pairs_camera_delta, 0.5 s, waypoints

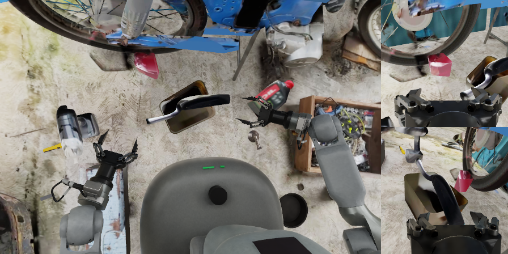R 193 -73 855, -88 -26 41, 19 -96 -21, 80. L -231 26 742, 15 -76 63, 95 28 11, 97. Camera 1021, 13 -5 -99

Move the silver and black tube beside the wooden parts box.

R: position x=-111 y=-30 z=+27 rotation rx=+5.8 ry=+1.8 rz=-16.2 grip=-1
